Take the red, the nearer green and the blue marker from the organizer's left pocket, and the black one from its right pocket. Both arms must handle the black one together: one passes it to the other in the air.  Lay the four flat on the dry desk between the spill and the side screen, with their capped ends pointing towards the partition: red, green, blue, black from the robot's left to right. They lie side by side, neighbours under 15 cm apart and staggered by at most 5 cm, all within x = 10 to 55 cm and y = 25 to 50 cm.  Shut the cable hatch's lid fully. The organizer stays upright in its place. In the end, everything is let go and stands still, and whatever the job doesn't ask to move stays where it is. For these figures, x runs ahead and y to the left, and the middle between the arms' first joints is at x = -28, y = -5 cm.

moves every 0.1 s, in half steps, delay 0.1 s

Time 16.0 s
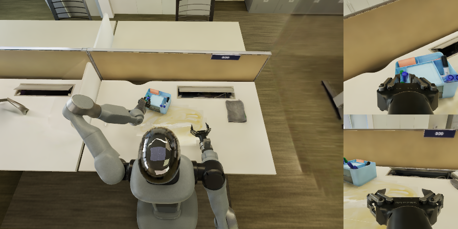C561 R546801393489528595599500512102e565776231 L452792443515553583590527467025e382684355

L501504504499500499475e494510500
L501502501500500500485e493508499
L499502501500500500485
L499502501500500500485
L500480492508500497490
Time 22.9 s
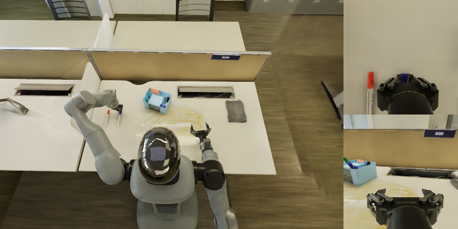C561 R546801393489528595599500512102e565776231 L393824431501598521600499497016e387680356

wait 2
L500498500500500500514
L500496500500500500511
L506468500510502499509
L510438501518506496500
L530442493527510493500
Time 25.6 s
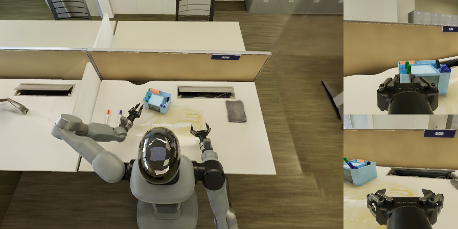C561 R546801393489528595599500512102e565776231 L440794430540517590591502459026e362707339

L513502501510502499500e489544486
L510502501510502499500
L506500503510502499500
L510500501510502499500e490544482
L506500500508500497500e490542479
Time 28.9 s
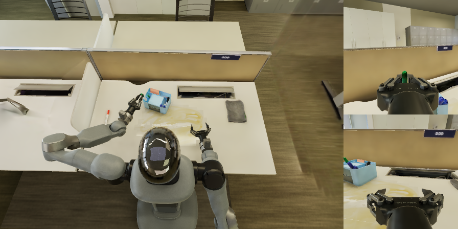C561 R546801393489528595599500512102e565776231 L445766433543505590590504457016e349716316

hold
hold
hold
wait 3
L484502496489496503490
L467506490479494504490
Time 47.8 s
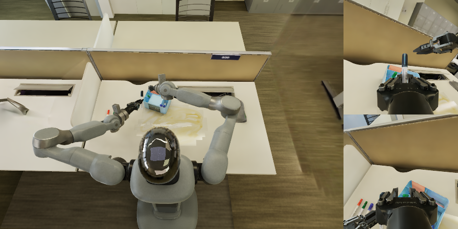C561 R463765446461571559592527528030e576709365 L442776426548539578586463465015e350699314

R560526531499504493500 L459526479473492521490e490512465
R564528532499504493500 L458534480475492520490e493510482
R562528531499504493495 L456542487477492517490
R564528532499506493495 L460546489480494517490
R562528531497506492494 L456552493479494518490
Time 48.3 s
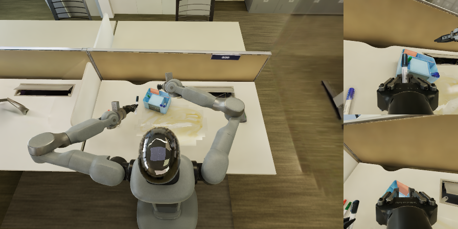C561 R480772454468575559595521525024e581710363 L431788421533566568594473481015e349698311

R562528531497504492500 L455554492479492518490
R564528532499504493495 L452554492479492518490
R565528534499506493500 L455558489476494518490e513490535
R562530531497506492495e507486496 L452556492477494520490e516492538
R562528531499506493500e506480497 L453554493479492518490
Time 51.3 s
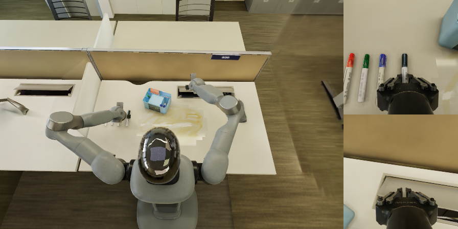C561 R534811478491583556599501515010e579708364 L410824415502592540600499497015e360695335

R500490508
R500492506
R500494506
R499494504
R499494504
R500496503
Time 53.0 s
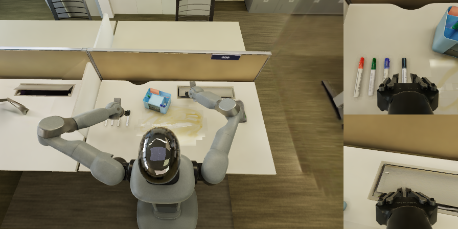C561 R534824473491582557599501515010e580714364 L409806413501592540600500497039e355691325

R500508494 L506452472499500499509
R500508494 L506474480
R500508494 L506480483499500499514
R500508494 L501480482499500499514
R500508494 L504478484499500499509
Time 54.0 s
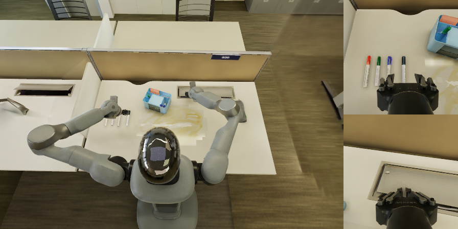C561 R534824473491582557599501515009e580714364 L409792407501592540600499498061e351690314

R500506494 L503490489
R500506494 L501496490
R500506494 L504500493
R500506494 L504504493e504488501
R500506494 L503504494e504488501
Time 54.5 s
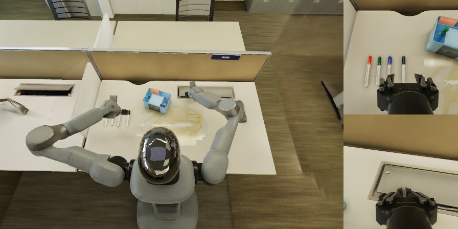C561 R534824473491582557599501515009e580714364 L409791406501592540600499498061e351689313

R500506494 L503504494
R500506494 L503504494
R500506494 L501504496
R500506494 L500502497
R500506494
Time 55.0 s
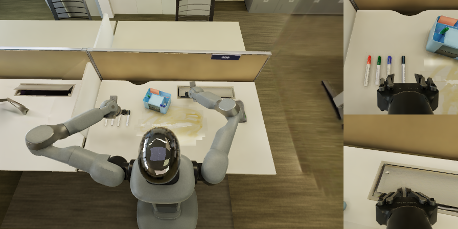C561 R534824473491582557599501515009e580714364 L409791406502592539600499498061e352688313

R500506494
R500506494
R499476487
R499446479
R498410470501500501517
R496388465504500501517
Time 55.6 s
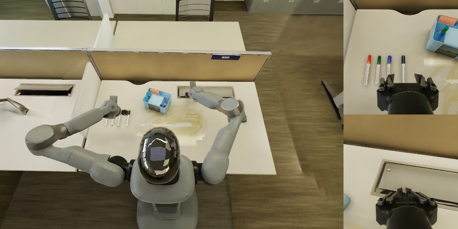C561 R534817468492583556599500514013e584709361 L409791406502592539600499498061e352688313

R493386456501498501532
R489388452501498501523
R493426476503500500515e534474472
R491468494e516498487
R496494501
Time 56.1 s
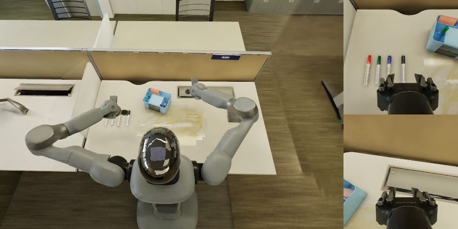C561 R533798460492582556599500515045e593698355 L409791406502592539600499498061e352688313

R501494501
R501492504
R500492506
R499494504
R500494503
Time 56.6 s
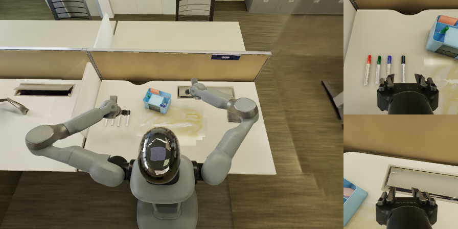C561 R533798460492582556599500515046e594699355 L409791406502592539600499498061e352688313

R500496503
hold
hold
hold
hold
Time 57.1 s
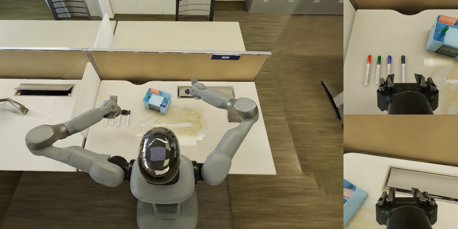C561 R533798460492582556599500515046e594699354 L409791406502592539600499498061e352688313

hold
hold
hold
hold
hold
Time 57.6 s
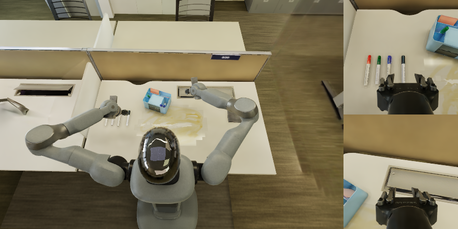C561 R533798460492582557599500515046e594699354 L409791406502592539600499498061e352688313

hold
hold
hold
hold
hold
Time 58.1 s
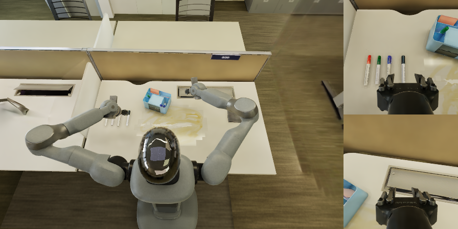C561 R533798460492582557599500515046e594699354 L409791406502592539600499498061e352688313

done
